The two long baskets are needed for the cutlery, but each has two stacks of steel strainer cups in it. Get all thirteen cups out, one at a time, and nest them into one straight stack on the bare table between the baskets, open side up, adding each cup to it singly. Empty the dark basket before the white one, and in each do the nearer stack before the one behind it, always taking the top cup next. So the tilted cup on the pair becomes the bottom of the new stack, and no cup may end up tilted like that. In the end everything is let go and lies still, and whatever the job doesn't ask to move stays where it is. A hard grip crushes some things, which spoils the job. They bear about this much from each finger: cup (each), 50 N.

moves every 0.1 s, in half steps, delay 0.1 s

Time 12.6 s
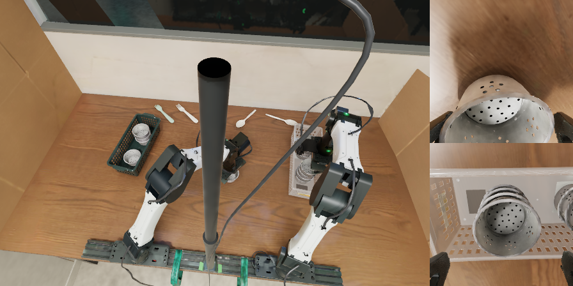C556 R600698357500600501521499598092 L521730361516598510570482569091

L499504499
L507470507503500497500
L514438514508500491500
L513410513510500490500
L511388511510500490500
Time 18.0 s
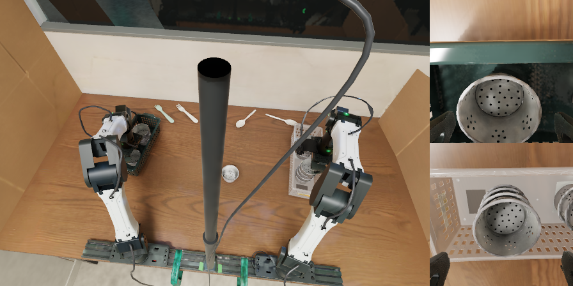C556 R600698357500600501521499598092 L411722379486599505524498597080

L503530491491500497492
L504524493494500497492
L501490507500500497492
L500458520506500500492
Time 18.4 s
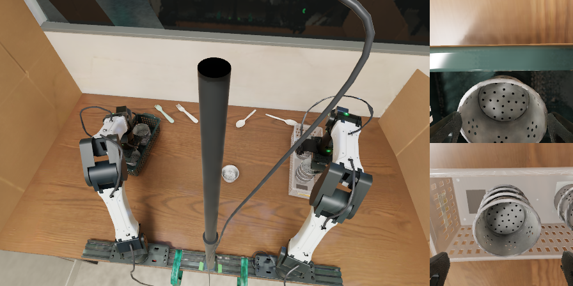C556 R600698357500600501521499598092 L411724379485599504525500597067

L499420521507500499492
L500386523508500500492
L510358521508508500492
L520340522511516500492
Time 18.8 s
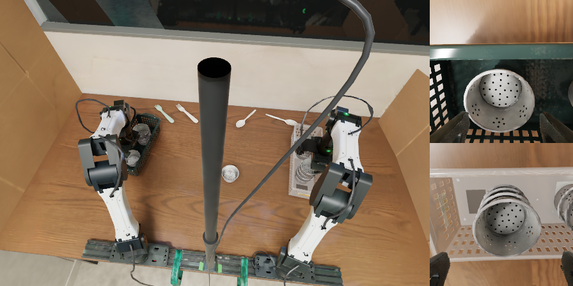C556 R600698357500600501521499598092 L411712379486599500525504597055

L565366536514534500492
L608404544513548498492
L654448537507566499492
L671474531504576496492
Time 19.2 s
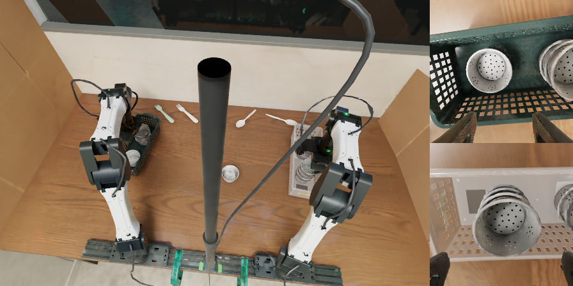C556 R600698357500600501521499598092 L423697384486599506544501590043

L671492517501582496492
L668496509500586494492
L671496500501590496492
L674498494503594494492
